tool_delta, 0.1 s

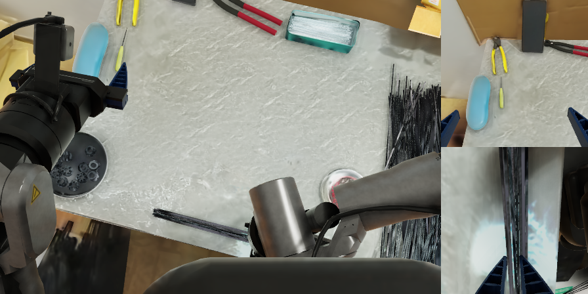R 89 840 42, 2 100 1, -25 1 -97, 12. L -201 597 298, 15 54 83, 98 1 -18, 101. Camera 860, 1 96 26, 100 -1 0

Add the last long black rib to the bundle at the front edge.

R499504501499500500501 L500500500500500500501
